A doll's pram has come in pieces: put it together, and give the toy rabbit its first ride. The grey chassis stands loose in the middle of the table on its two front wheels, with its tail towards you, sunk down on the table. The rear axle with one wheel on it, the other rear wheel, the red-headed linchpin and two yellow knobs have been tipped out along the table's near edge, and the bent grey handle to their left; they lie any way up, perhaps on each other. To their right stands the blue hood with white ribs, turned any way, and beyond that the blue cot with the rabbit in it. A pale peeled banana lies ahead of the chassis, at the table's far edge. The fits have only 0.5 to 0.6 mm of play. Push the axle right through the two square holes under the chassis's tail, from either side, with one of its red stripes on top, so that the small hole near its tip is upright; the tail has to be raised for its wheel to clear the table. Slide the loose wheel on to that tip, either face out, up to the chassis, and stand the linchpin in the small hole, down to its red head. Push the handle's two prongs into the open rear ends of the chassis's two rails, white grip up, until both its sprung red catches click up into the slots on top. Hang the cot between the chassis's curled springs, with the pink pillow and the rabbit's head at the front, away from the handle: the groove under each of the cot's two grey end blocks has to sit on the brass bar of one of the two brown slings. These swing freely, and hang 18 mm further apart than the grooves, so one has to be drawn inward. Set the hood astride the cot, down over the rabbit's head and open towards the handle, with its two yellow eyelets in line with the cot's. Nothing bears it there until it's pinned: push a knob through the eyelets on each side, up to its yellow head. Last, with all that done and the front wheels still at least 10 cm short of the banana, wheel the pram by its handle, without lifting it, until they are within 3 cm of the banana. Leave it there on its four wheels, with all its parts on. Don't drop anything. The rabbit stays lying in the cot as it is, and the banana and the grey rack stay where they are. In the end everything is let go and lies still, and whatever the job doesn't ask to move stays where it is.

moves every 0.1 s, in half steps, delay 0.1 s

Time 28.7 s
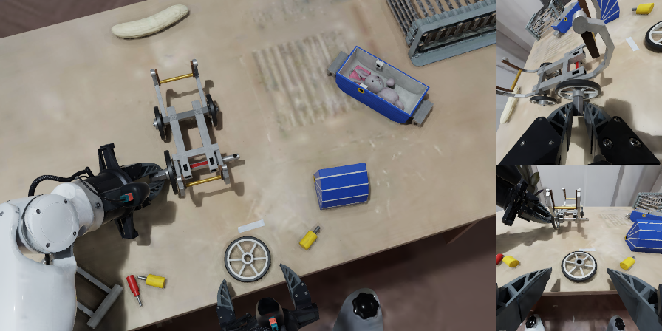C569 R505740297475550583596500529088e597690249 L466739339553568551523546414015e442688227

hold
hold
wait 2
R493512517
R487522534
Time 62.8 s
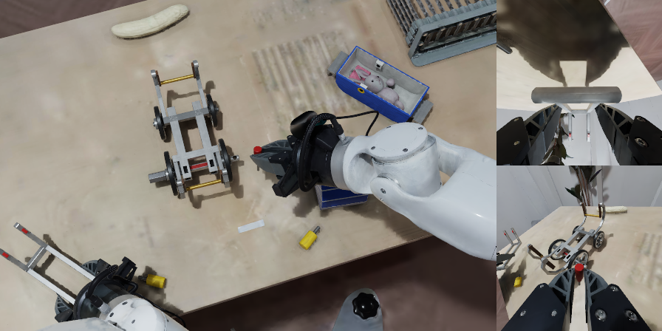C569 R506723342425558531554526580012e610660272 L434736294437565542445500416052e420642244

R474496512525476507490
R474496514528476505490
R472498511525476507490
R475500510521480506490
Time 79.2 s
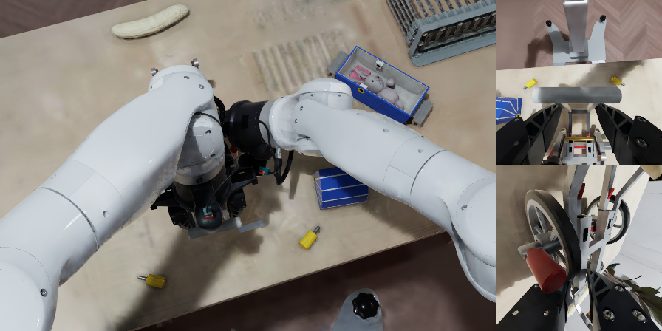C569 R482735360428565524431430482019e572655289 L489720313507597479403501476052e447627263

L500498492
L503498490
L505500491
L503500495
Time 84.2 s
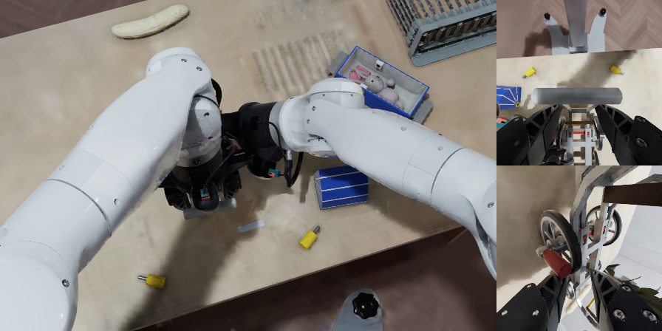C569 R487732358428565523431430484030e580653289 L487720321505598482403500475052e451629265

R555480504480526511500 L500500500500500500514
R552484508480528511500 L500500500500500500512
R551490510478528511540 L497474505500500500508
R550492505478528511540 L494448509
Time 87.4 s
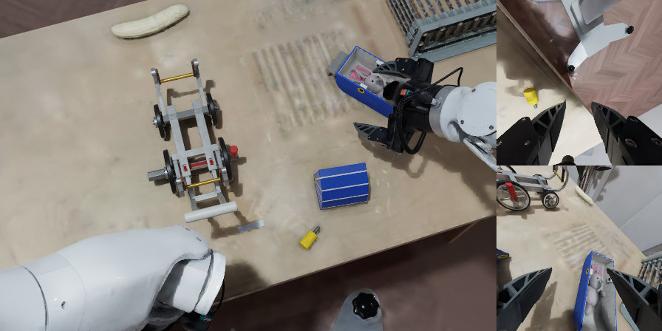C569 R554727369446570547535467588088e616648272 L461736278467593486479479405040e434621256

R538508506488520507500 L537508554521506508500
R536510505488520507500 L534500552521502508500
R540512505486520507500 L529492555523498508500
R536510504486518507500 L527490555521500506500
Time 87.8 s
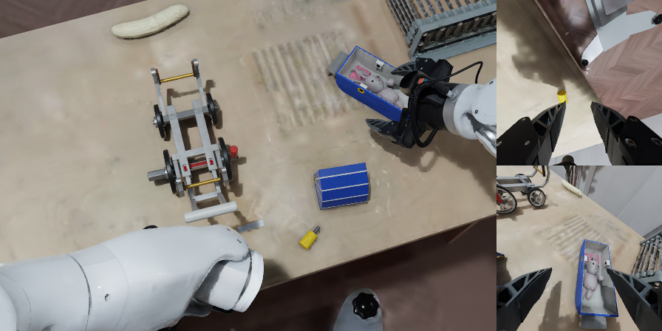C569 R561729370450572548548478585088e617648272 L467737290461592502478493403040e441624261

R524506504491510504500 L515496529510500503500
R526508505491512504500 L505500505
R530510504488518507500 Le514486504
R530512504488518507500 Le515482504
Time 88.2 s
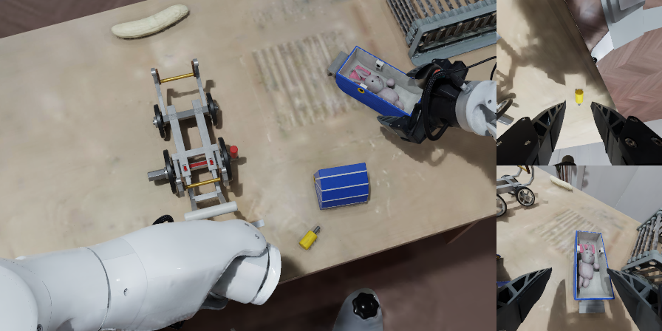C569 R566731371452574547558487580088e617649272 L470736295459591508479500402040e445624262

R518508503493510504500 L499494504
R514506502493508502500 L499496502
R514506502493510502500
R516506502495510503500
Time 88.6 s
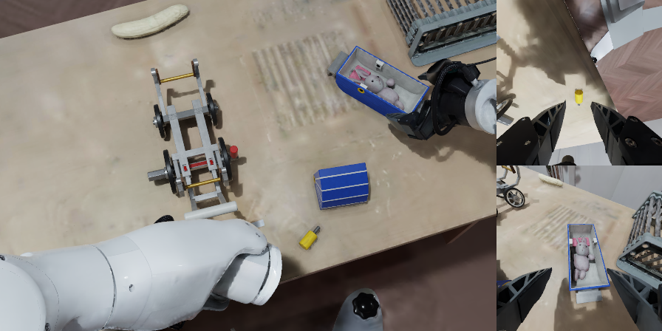C569 R571732372454576546565493576088e616649272 L470736295459591509479500402040e446623263

R514506502495508505500 Le515484504
R516508502493508504500 Le517482505
R514506502493508502500 L501496504
R510504503495508503500
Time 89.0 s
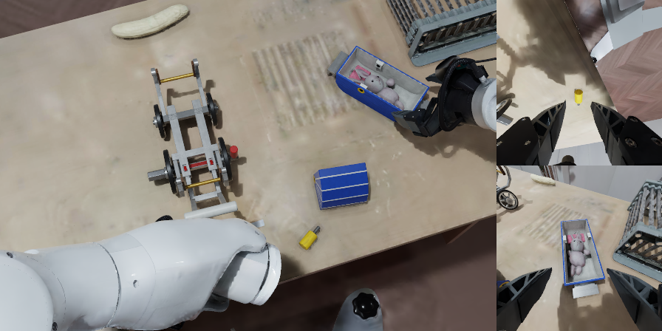C569 R574733372455576546569498572088e616650272 L470736295459591509479500402040e448621263

R506502502
Le510490503
Le510490503
hold
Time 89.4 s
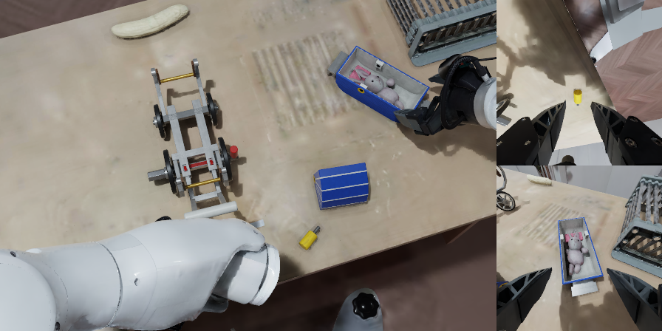C569 R575733372455577546571500570088e616650272 L470736295459591508479499402040e448620263

hold
hold
hold
hold
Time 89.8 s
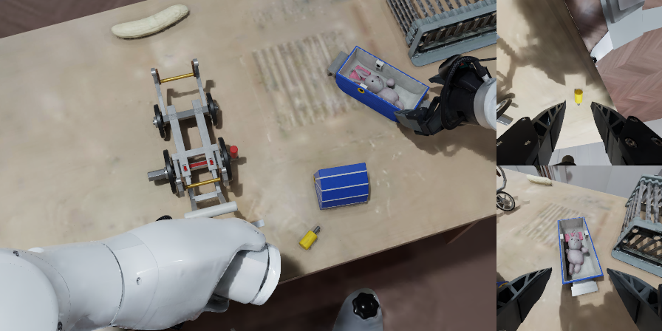C569 R575733372455577546571500570088e616650272 L470736295459591508479500402040e449620263

hold
R491516510 L493518502502502501500
R483532518 L484536504502504501500
R477536517 L482544499
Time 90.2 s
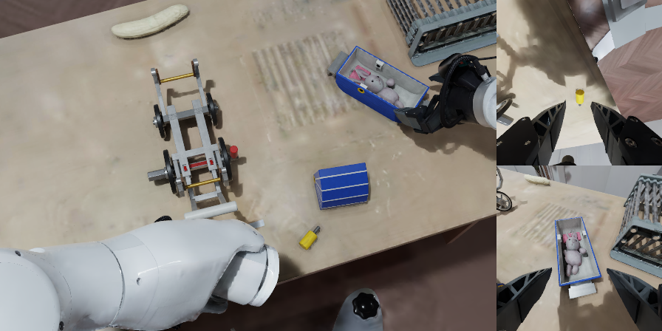C569 R574735374455576546572500569088e614651273 L469738296459591510477501403040e449621264

R481534516 L484538500
R486526513 L487530501e511510505
R488522507 L490526499e515504506
R493512502501498498472 L497510503500500500466
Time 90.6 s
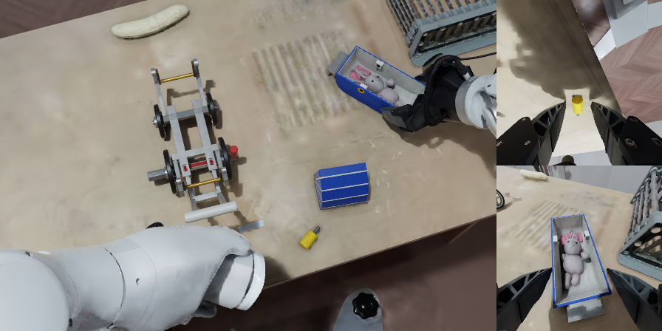C569 R571741377455576546572500570088e607655277 L466745296459591510477500403040e449625264

R496506499500498500472 L499502502500500500466
R498502499500500500484 L500502500500500500480
R498502499500500500485 L500502500500500500490
R499502498500498500485 L500500500500500500490
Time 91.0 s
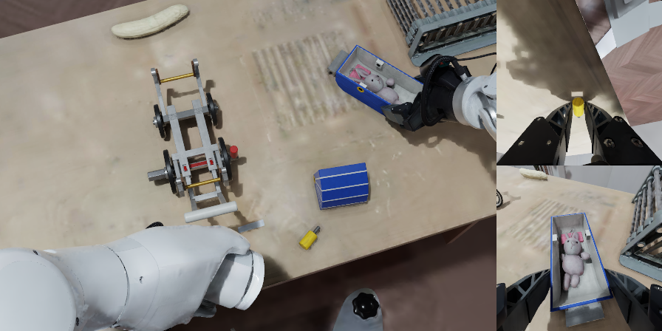C569 R570742378455576546572500570076e606655278 L466746296459591510477500403017e450625264

R499504498 L500500500500500500490
R498500493501510498490 L500480500
R495498488501520498490 L500460500
R491498481498522501490 L499452504
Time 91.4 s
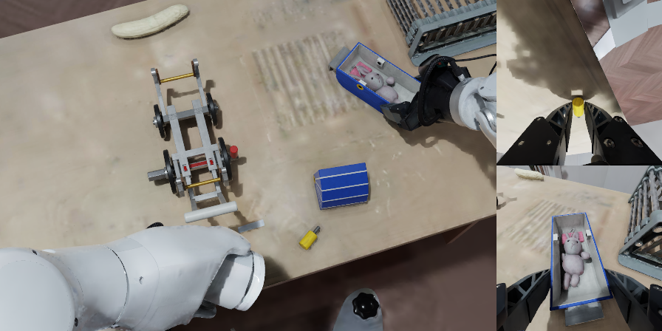C569 R570741378458576549575499566075e607655277 L466744295459591509477500403017e450623264

R492500483498520501490 L497456505
R493500488500516500490 L497464503e511460497
R493500486500520500490 L499480504e517470498
R494500484499526502490 L500490508
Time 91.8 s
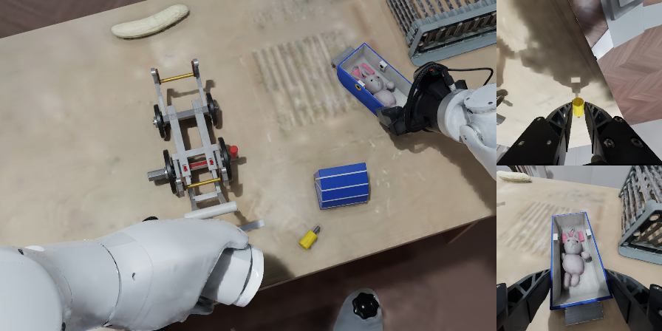C569 R569741375466577555585499553075e612656273 L465737295459591509478500403017e450616263

R493500488499514502490 L501496502
R492500490500512500490
R494500490500520500490 Le518488503
R493500488499516502490 Le522486502
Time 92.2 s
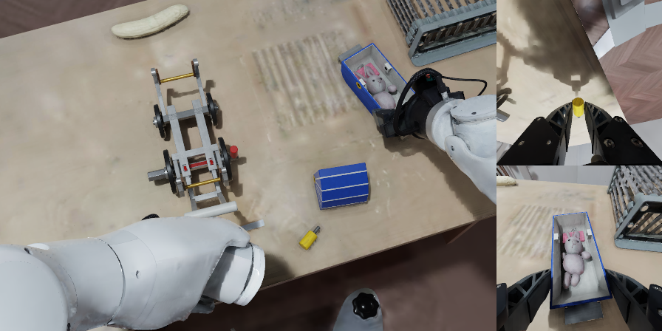C569 R568741373475577559592499540074e614657271 L465736295459591509477500403017e452614263

R493502488499516502490 L501496504
R495502488500520500490
R494502490500514500490
R491502494499504502516 Le518490503
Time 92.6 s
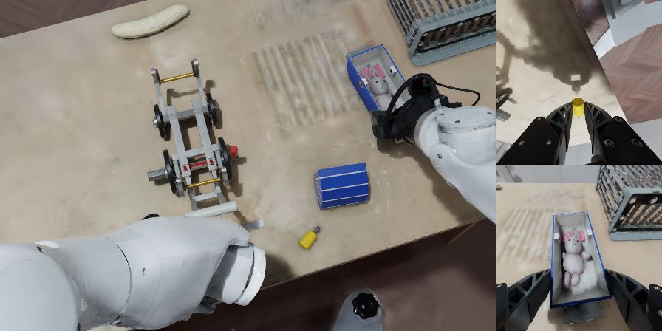C569 R567741371483576562596499527074e614658270 L466736296459591510477500403017e454613264

R495504497499500502516 Le518490503
R496502499499498502511 L503498505
L502500501
hold
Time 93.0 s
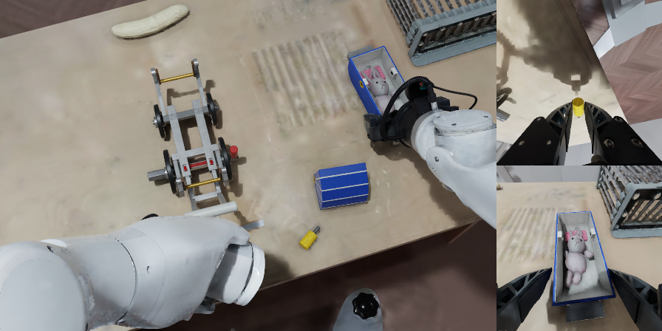C569 R566742370483577562596500527088e614658269 L465736296459591510477500403017e455612264

hold
hold
hold
hold
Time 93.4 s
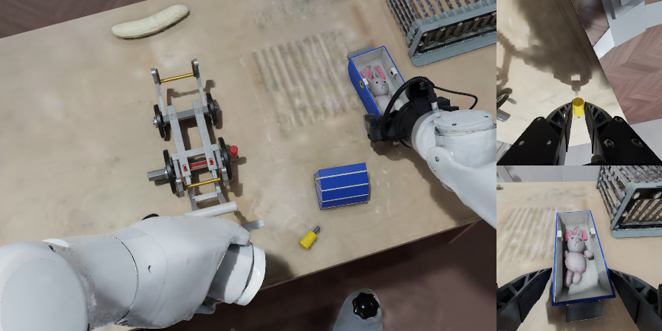C569 R566742370483577562596500527088e615658269 L466736296459591510477500403017e455612263

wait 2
R503482488 L482498491500486492490
R507464473 L465496482502472484490
R506452477498498499500 L458492480504466478490
R504450485496496499500 L463490478504466478490
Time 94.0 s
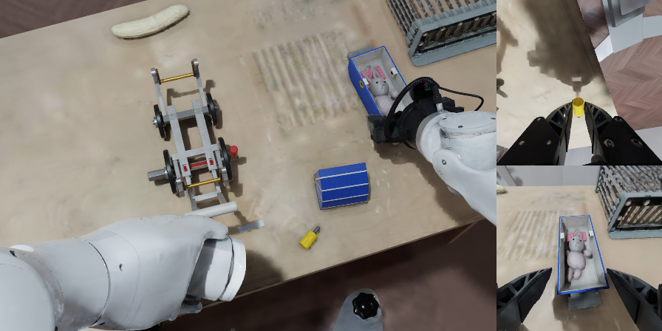C569 R567738367482577561596500528088e617656268 L462736293465593506488502401017e448611261

R491466516491488495500 L466490479504464478490e434484462
R485486540485480494500 L468490479504464478490e441484459
R480494551483480493500 L471486484506466479490
R485494550483480493500 L476486483506466479490
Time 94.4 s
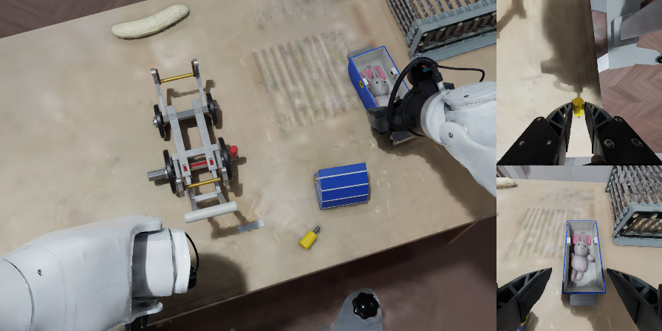C569 R565733370479583552592500539088e615653271 L456734289479598502513505401017e434609253

R487492532491488495500 L480488482506466479490
R498492516 L483486485508466477490
L485486486506466477490e449496445
L487486486506466477490e454498446
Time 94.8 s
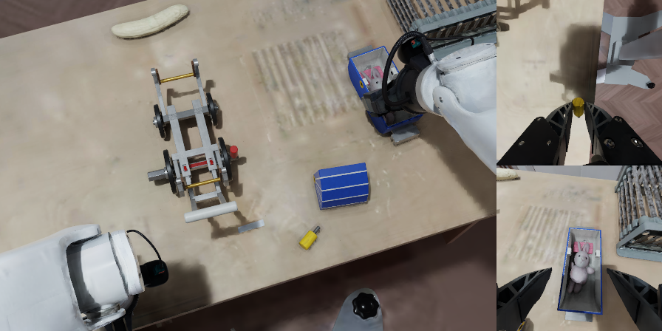C569 R564732375478586545589499545088e608652278 L453732285494600503537505407017e422609243

L488482493508468479490
L492484492506466479490
L494484492504466478490
Re501488504 L496484493506466477490
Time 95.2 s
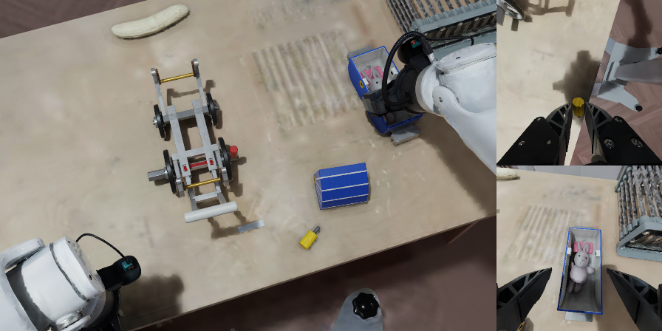C569 R563732375478586545589499545088e608652278 L451729283508599507558501418017e413610232

Re501486504 L494482498506466477490
R504498501 L497482497504466476490
L496482501504468478490
L497482503504468478490
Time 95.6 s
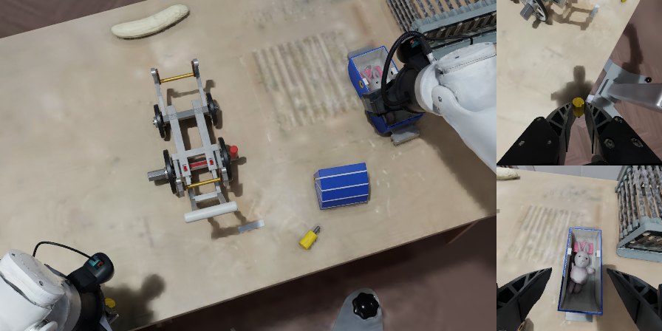C569 R563732375478586545589499545088e608651278 L451726282522597513575492434017e407613221

L496480507504468476490
L498480506504468476490
L497482510502468476490
L498482514503468474490
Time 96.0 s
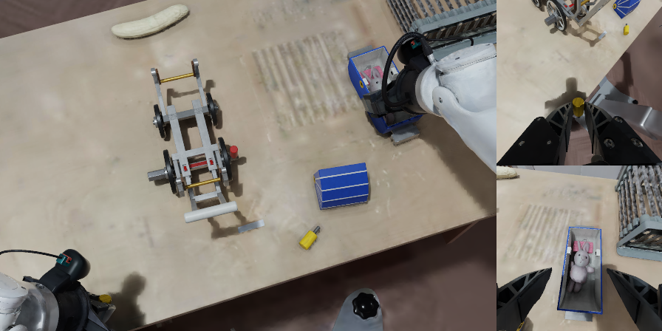C569 R564733375478587545589499545088e608651278 L451722283533592521585480452017e403617211

L497486520502468476490
L499488520502470476490
L505492526503472474490e494526482
Re501488504 L508494531501470473490
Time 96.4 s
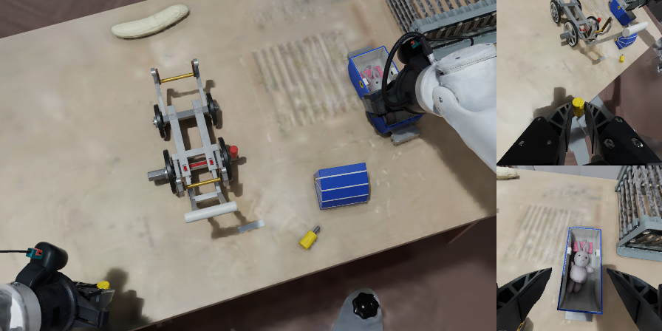C569 R564732375478586545589499545088e608650278 L452718288544584532589465470017e401621205

Re501486504 L515506531501472473490
L519508538503474474490
L526514540505474474490
L532518544506474477490
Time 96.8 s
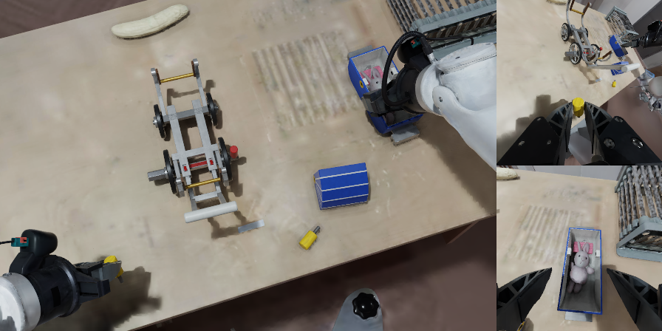C569 R563732375478586545589499545088e608649279 L455717297552572546584448488017e401624207

L533524538506474477490
L533526538506474477490
L526526534506474479490
L520522534505472481490
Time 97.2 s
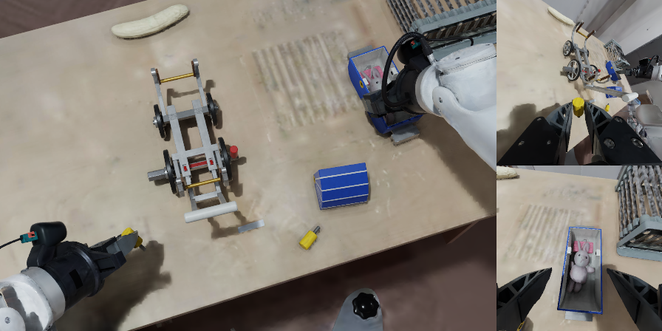C569 R564733375478587545589499545088e608649279 L461719308552559562575434500017e402629213

L510518532505470481490e504538516
L506514533505472481490e505540512
L494516529501470480490
L492512531502470478490
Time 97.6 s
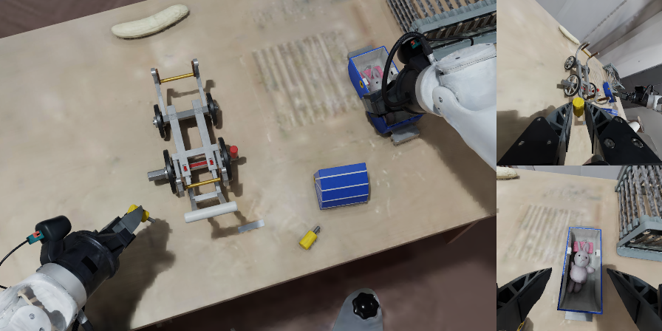C569 R564732375478586545589499545088e608649279 L461720317543548576564424512017e403635217

L490502537502472476490
L488500538500474475490
Re499488504 L483496541503476474490
Re499488504 L482494543501478471490
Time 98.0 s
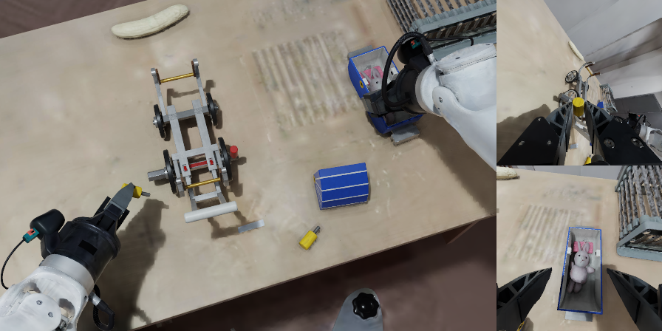C569 R563733375478586545589500545088e608649279 L458718326534539586545413522017e405640220

L482496543500478471490
L484492543501478471490e510542503
L494500523500488484490e506536493
L491518510498490485490
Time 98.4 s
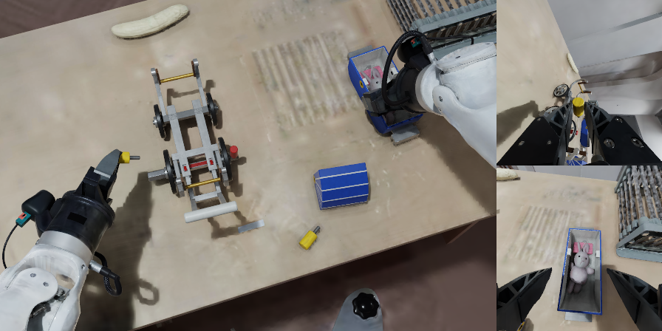C569 R564732375478586545589499545088e608648279 L454714337527530591523406524017e407646222

L489508520499488479490
L491494527501488480490
L497500512499494489490e505530489
L497500510500496492490e504534485
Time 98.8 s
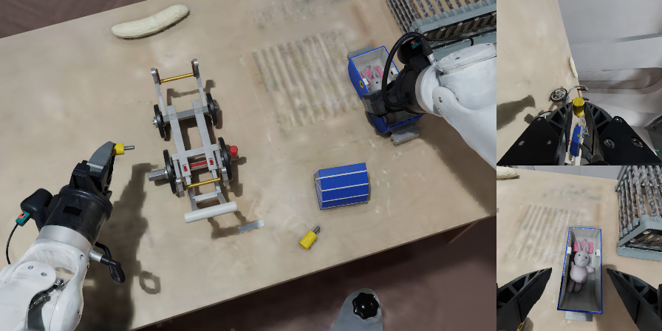C569 R564733375478587545589499545088e608647279 L452713341523527593509404525017e408650222

L491516502499494489490
L493516504497494489490
L497498512501494490490
L496496514503494490490e509530490
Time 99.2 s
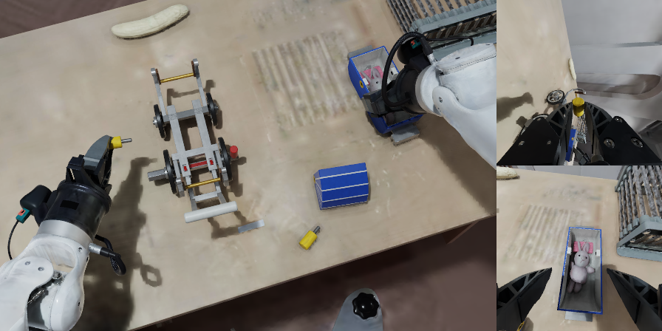C569 R564732375478586545589499545088e608647280 L451714343521525594502403526017e409654221

L495498511501494490490e510536484
L498518499496496493490
L502520494
hold
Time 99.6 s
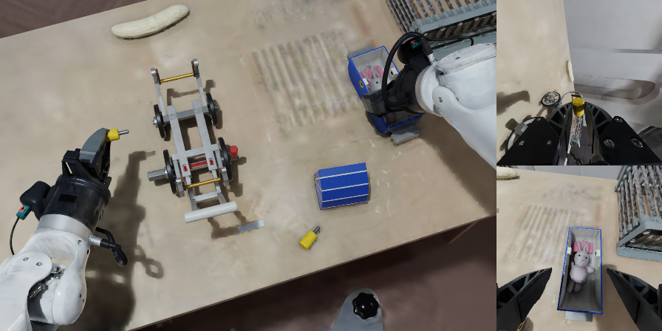C569 R564732375478586545589499545088e607648280 L450713345519524595496403525017e410659220

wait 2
R499518512499510502500
R500534525498518501500
R492544521498510501500
R489540518
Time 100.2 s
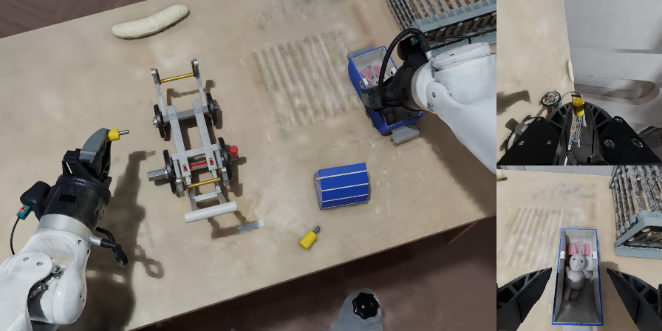C569 R564736378480586546592500538088e604650281 L450713345519524595495403525017e410659220

R493534512
R494528509
R495516503498500499467
R499510498498500499467
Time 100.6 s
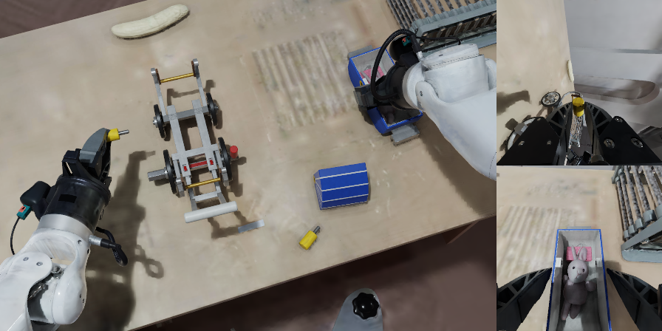C569 R562741381480586547593501538082e597653284 L450713345519524595495403525017e410659220

R499506498498500499481
R499504498498500499486
R497504495500498500486
R497504495500498500486
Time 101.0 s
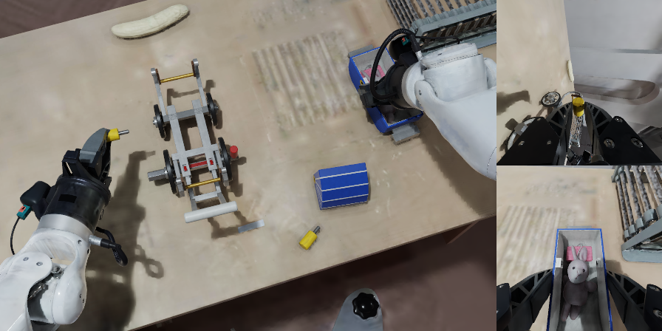C569 R562742382480586546593501537070e597653284 L450713345519524595495403525017e410659220

R499484496
R499464498
R499448504
R497440510
